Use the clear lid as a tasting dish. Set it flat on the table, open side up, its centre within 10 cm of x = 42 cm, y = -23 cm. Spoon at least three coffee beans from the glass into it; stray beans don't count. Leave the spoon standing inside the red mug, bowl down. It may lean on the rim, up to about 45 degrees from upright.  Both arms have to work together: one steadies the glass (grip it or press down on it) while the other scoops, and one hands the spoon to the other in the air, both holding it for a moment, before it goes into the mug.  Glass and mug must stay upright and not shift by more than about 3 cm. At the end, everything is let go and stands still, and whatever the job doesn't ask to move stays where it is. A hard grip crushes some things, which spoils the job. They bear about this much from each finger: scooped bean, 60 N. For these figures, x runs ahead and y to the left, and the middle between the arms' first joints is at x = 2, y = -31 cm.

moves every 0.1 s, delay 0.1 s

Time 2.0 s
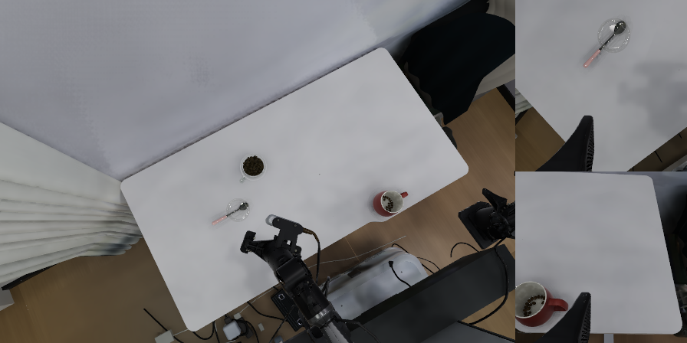C577 R671744296464564568587497549100 L508743257477592531590532471100

L478523527493512501500
L479524526494512501500
L479527525494512501500
L479529524494512501500
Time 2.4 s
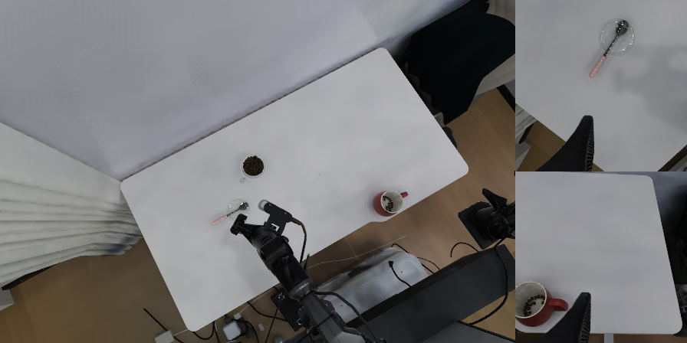C577 R671744296464564568587497549100 L501752264480595526585530456100

L480530524494512500500
L480532522494512500500
L481534520494512500500
L482536519494512500500
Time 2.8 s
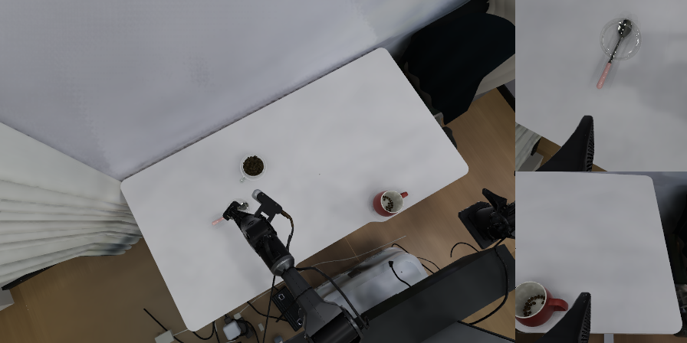C577 R671744296464564568587497549100 L495763271484597520577525442100

L483537517495512499500
L484538516495512499500
L484539514495512499500
L486540513495512499500
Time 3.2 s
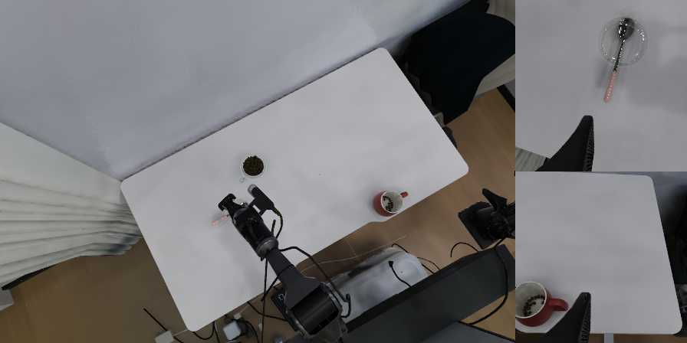C577 R671744296464564568587497549100 L491776276488598515569519430100

L487540511495512499500
L489538510496511499500
L492527507498507499500
L493522505498506499500
